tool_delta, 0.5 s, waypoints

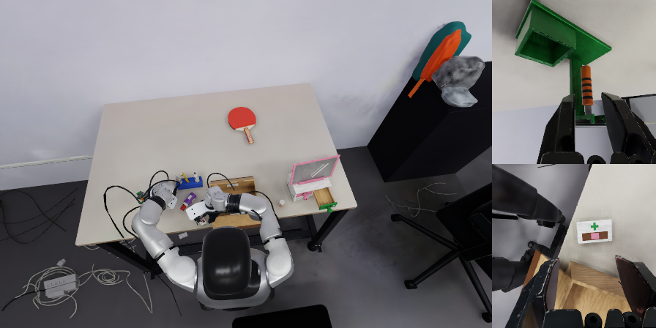R -167 993 383, -27 96 -10, -50 -6 86, 51. L -413 977 456, -63 76 16, -26 -1 -97, 23. Camera 1051, -1 84 54, 100 1 0

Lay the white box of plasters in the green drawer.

R512508505499497491501 L500500500500500500501
